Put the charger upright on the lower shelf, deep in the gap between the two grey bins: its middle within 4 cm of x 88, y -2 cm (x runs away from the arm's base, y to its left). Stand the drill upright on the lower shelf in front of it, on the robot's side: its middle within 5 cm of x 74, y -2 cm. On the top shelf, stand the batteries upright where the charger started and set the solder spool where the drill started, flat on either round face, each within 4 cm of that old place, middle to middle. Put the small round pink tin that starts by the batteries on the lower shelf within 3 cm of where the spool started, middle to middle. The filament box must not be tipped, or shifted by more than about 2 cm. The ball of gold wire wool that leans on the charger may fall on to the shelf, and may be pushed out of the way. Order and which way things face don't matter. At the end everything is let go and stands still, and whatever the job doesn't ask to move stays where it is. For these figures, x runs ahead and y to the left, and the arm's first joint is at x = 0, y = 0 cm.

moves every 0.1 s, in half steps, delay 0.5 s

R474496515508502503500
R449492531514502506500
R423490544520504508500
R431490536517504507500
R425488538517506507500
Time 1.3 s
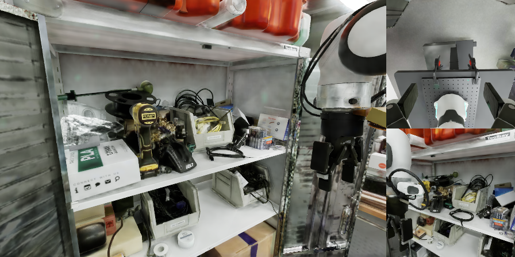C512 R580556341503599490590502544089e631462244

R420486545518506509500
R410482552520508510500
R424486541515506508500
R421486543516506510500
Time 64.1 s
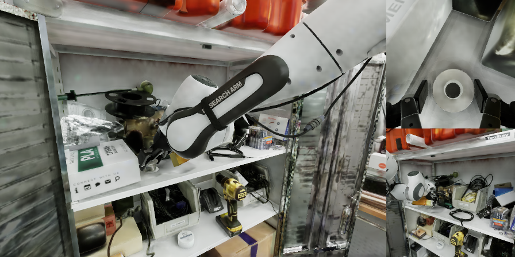C512 R464567397450579536558500581065e582481307

R519472489
R535444476
R560420464
R583408451498502496500
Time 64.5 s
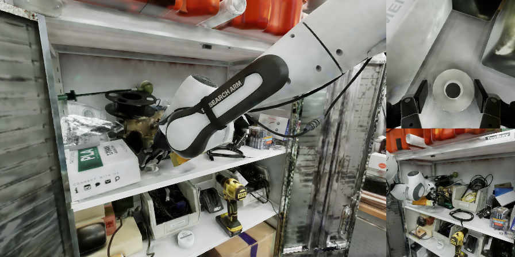C512 R464566397449578536558500581065e583479305

R607422446497504493500
R623442447496506491500
R629462449493506490500
R603484455493504490500
R604490459493506490505
R605492460496506491505
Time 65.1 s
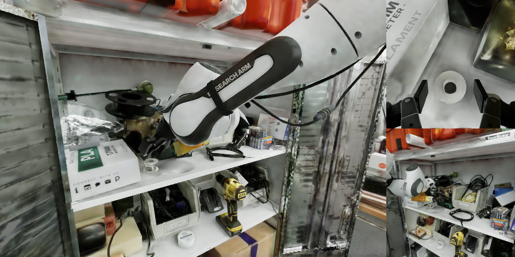C512 R469554396448577538559501581065e587475301

R615490462496508491500
R601490465496506491500
R606488467496508491500
R610488469496508491500
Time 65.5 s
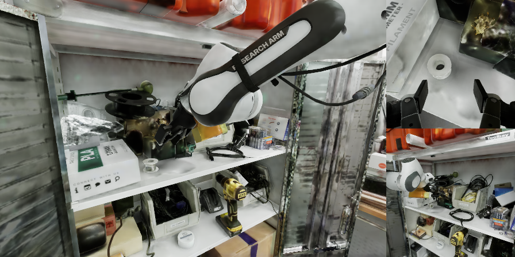C512 R481548394450578539562501578066e595468294

R618486472496510491500
R602490473496508491500
R605490478496508491500
R608492484497508493500
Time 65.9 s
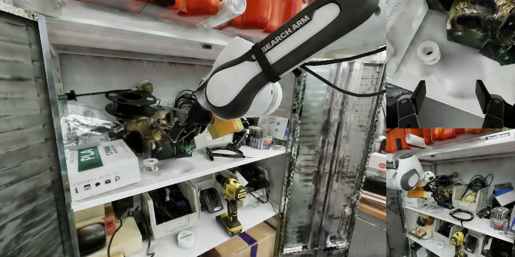C512 R494545393453579540566501575071e601464287

R616492491497510493500
R601494489497508493500
R599494494497508493500
R600494501495510494500
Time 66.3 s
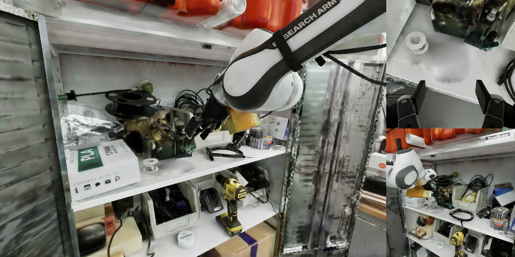C512 R505543393455579542569500573071e606461282

R606496509495510494500
R590498503495508494500
R588498508497508495500
R587498514497510495500
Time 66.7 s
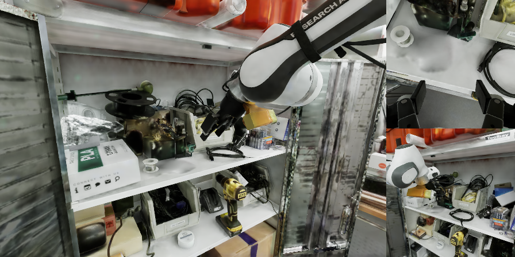C512 R517540396458579544572500569071e610460277

R593498522497510495500
R580500515496508495500
R581500516496508495500
R581498521496508495500
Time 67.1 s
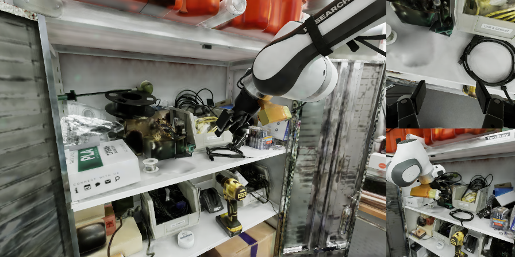C512 R529539401461580546576500565071e612459275

R586496527496510495500
R572494521496508495500
R572492525496508497500
R572492530495508498500
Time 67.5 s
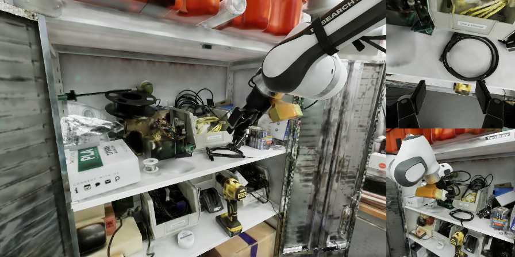C512 R540538407464580548579499561071e614459275

R580492537495510498500
R566496530494508496500
R565500538496508497500
R565502542496506497500
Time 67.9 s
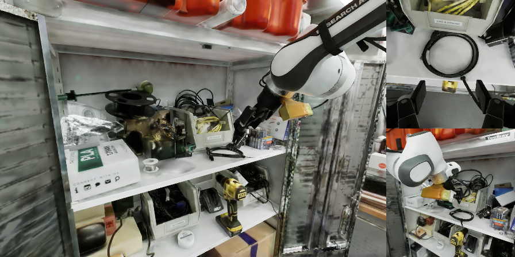C512 R550537413467579551582498557071e615459275

R572504552496508497500
R559506545495506498500
R554510552495506498500
R549514561496504500500
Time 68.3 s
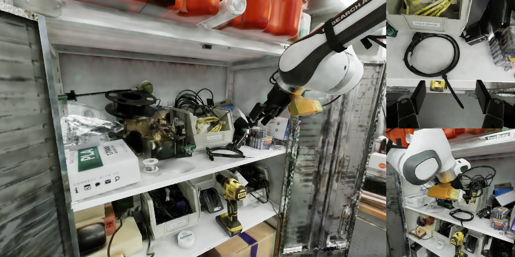C512 R562535419469579553585498552071e616459277

R552516571496504500500
R543516561
R535522568497502499500
R526526576
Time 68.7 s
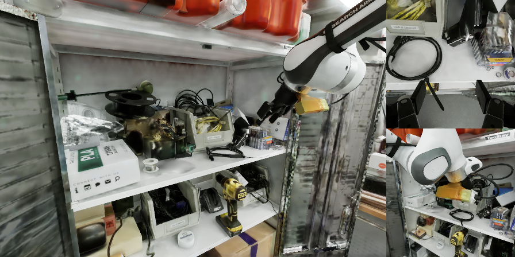C512 R570534426471579555587498549071e616460280

R522530583498500501500
R520528573
R513528569499500503500
R507526561
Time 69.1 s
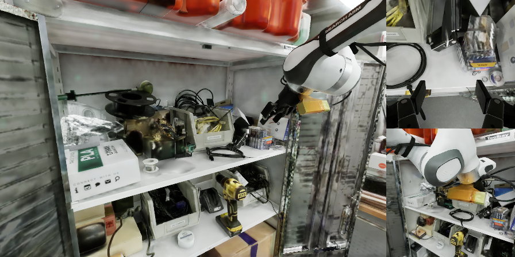C512 R578536436472578556589498546071e614462288

R504522554
R501518548
R501516539499498503500
R500514533
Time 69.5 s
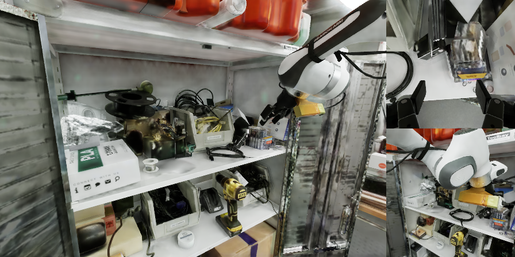C512 R580539445472578557589498546071e613465296

R501512526
R502512523
R501512521
R501512520
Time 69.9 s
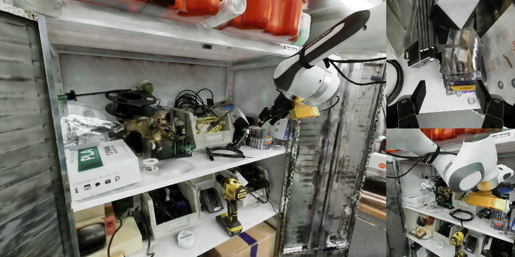C512 R580542452472577557589499545071e611468302

R499510516497498504500
R501508511
R501506506
R501504502
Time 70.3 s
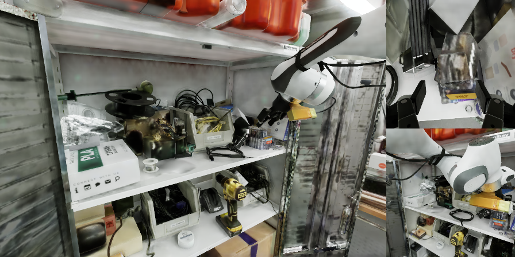C512 R580543456472576558589499545071e611470305

R500504500
R499504498
R502504499
R502504499
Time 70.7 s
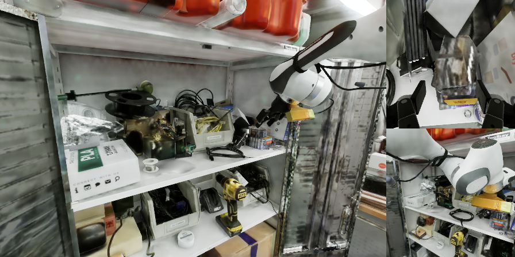C512 R580544458471576558589499546071e610471307

hold
hold
hold
hold
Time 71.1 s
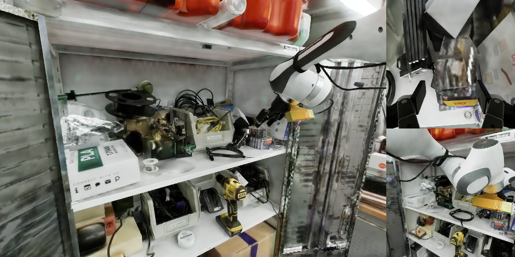C512 R580544458470576557589500546071e611471308

hold
hold
hold
R501512511
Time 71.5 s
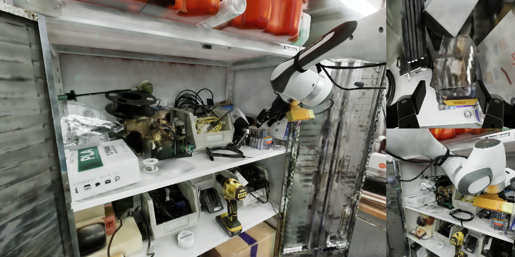C512 R580544458470577557589501546071e611472308

R499522521
R492534530
R488540535
R485538534
R485534534
R488524530504500500490
R489518528504500500490
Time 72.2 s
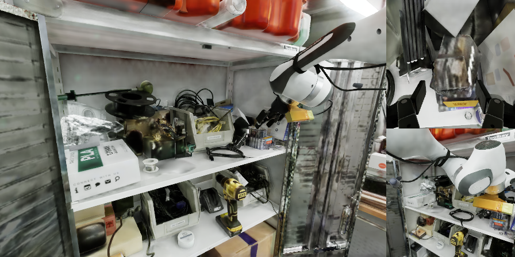C512 R580546459470577556589501546071e611473310

R495508522506502499460
R497502517506502499460
R499498512506502499460
R498498510504502500460
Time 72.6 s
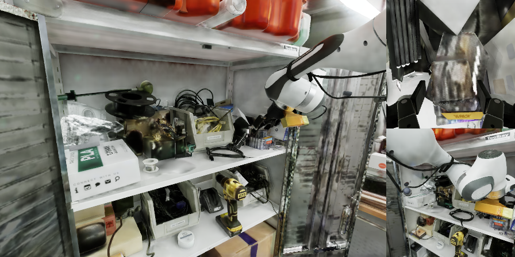C512 R578553462470578555588501547068e610476314

R500498509504502500460
R500498509504502500460
R500498509
R499498507
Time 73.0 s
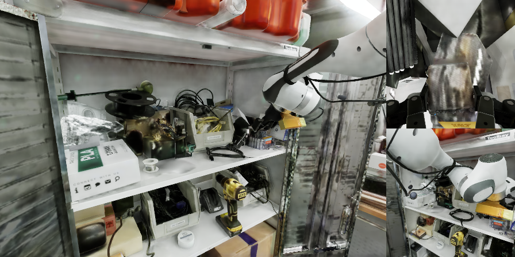C512 R577554464469578555588501547055e609478316

R500498504
hold
R505486496
R507472492
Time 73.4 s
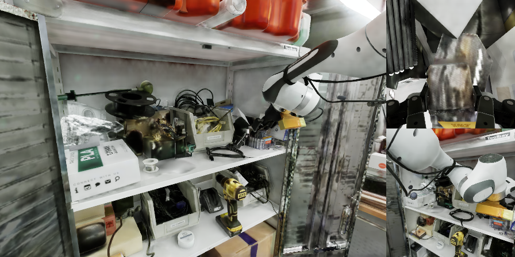C512 R577554465470577556588501547054e609478316

R517462476
R527452460
R536450441
R539452424
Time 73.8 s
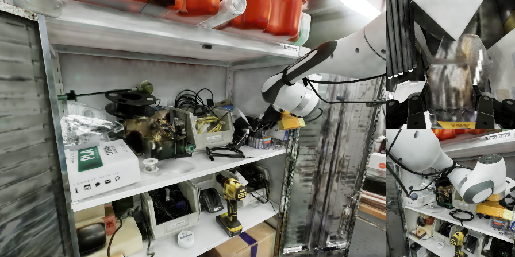C512 R577554465470577556588500547054e609478316

R540458416
R534462424
R533466431
R525468437
R523470442
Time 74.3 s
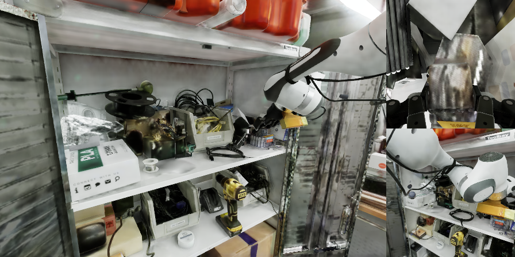C512 R580552463470577557589500546054e610476314

R523470447
R518470449
R514470451
R515470453
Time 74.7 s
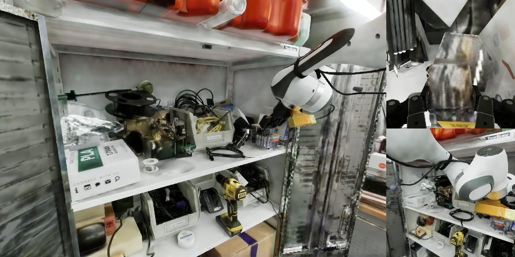C512 R583550457470577556588500547054e612472309

R514470455
R510472460
R505472464
R502474468
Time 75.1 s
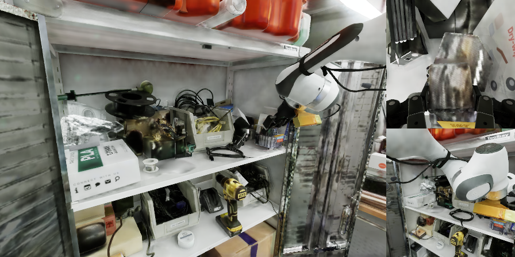C512 R586549454471577556589500547054e613470306

R501474471
R502474472
R502474472
R501474475
